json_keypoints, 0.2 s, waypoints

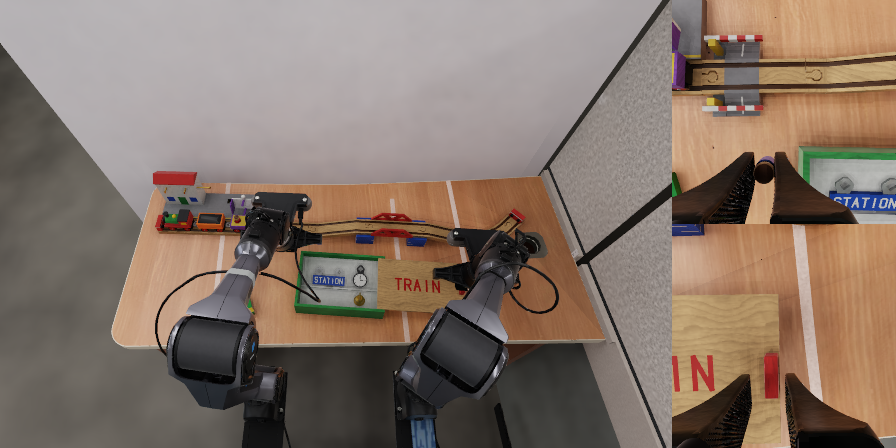R 203 -276 89, 17 -1 -99, -8 -100 0, 22. L 301 116 108, 35 -2 -94, -6 -100 -1, 13. Camera -130 13 921, 50 -1 -86, -2 -100 0
{"right": {"points": [183.0, -275.3, 207.6, 204.8, -255.7, 89.5, 201.4, -297.0, 89.2]}, "left": {"points": [258.6, 117.8, 220.7, 300.0, 99.6, 108.3, 301.9, 132.3, 108.5]}}

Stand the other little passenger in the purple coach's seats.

{"right": {"points": [182.9, -275.2, 207.5, 204.8, -255.4, 89.3, 201.4, -297.0, 89.1]}, "left": {"points": [307.6, 167.0, 222.0, 351.5, 150.2, 110.6, 353.3, 179.8, 110.8]}}
